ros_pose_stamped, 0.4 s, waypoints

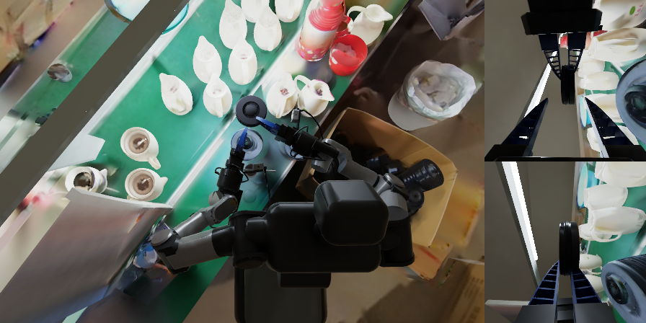R 416 158 335, 51 86 0, 3 -1 -100, 18. L 368 213 331, 95 -31 3, 2 -1 -100, 73. Camera 62 237 1509, 16 -1 -99, -2 -100 1
right_pose: {position: {x: 0.4158, y: 0.1582, z: 0.3352}, orientation: {x: -0.683, y: 0.177, z: -0.199, w: 0.680}}
right_gripper: {position: 0.0180}
left_pose: {position: {x: 0.3681, y: 0.2135, z: 0.3314}, orientation: {x: -0.408, y: 0.566, z: -0.580, w: 0.420}}
left_gripper: {position: 0.0728}

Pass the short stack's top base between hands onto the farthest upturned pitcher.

right_pose: {position: {x: 0.4092, y: 0.1594, z: 0.3348}, orientation: {x: -0.682, y: 0.177, z: -0.199, w: 0.681}}
right_gripper: {position: 0.0000}
left_pose: {position: {x: 0.3747, y: 0.2125, z: 0.3321}, orientation: {x: -0.408, y: 0.564, z: -0.582, w: 0.421}}
left_gripper: {position: 0.0586}
